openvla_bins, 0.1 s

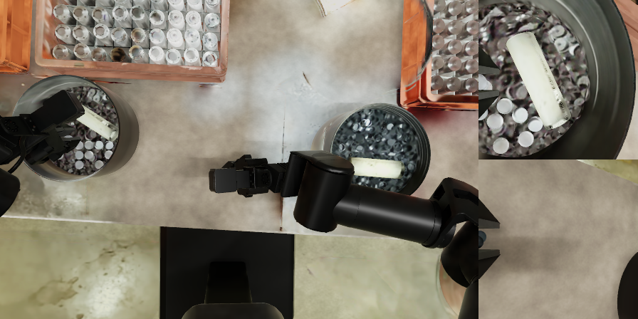R -25 38 834, -54 1 84, -4 -100 -1, 23. L -365 -49 738, 11 -11 99, 52 85 4, 18. Camera 867, 4 2 -100

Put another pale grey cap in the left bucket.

128 128 128 128 128 115 53 128 128 128 128 128 128 29
